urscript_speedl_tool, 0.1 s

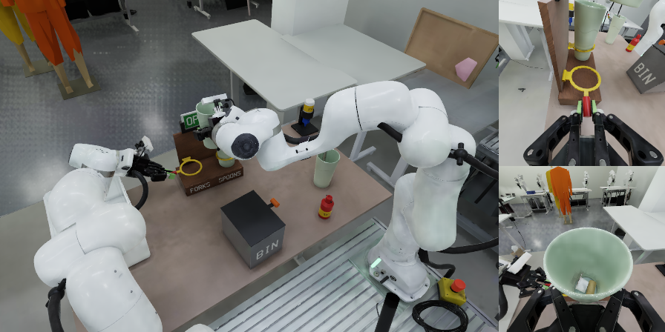R -131 682 850, -37 48 80, 91 -1 42, 78. L -300 887 811, 80 55 24, 44 -26 -86, 18. Camera 982, 1 72 70, 100 -1 0

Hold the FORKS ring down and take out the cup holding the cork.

speedl(in_tool([0.039, 0.119, -0.058, -0.28, -0.01, 0.16]), a=5) # right
rq_move(141) # right
speedl(in_tool([0.000, 0.000, 0.000, 0.00, 0.00, 0.00]), a=5) # left
rq_move(255) # left
